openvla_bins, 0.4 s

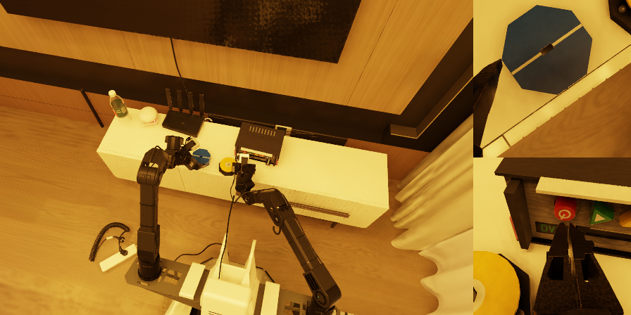R 39 0 1461, 9 -70 71, 100 9 -4, 0. L -185 2 1429, 51 -3 86, 66 66 -36, 100. Camera 1320, 1 -51 -86

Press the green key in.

137 132 125 128 128 128 0 172 143 124 140 132 108 255
